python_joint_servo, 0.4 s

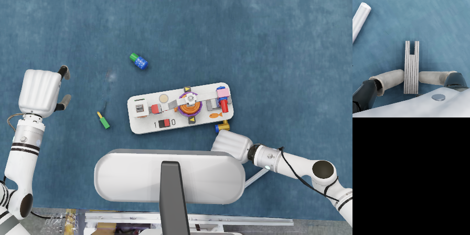R joints 11 -104 49 -77 132 34 80, 237 -86 9, -44 26 -86, 49 87 1, 17, tips -1 96 121, -16 112 149, -14 79 81, -30 80 71, -46 83 61. L joints -55 -63 31 -111 50 94 12, 411 317 220, 30 -41 -86, 94 -5 35, 38, tips 1 88 128, 20 122 148, 18 80 82, 34 81 71, 54 79 71. Camera 199 41 1120, 15 0 -99, 1 -100 0
right.servo_j([0.200, -1.812, 0.854, -1.336, 2.298, 0.590, 1.390])
right.gripper.move(0.017)
right.move_thumb(-0.001, 0.096, 0.121)
right.move_index(-0.016, 0.112, 0.149)
right.move_middle(-0.014, 0.079, 0.081)
right.move_ring(-0.030, 0.080, 0.071)
right.move_little(-0.046, 0.083, 0.061)
left.servo_j([-0.968, -1.101, 0.544, -1.944, 0.881, 1.634, 0.207])
left.gripper.move(0.038)
left.move_thumb(0.001, 0.088, 0.128)
left.move_index(0.020, 0.122, 0.148)
left.move_middle(0.018, 0.080, 0.082)
left.move_ring(0.034, 0.081, 0.071)
left.move_little(0.054, 0.079, 0.071)

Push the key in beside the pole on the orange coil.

right.servo_j([0.200, -1.646, 0.845, -1.535, 2.308, 0.537, 1.524])
right.gripper.move(0.000)
left.servo_j([-0.934, -1.168, 0.627, -1.816, 1.025, 1.637, 0.243])
left.gripper.move(0.029)
left.move_thumb(0.000, 0.089, 0.126)
left.move_index(0.020, 0.119, 0.147)
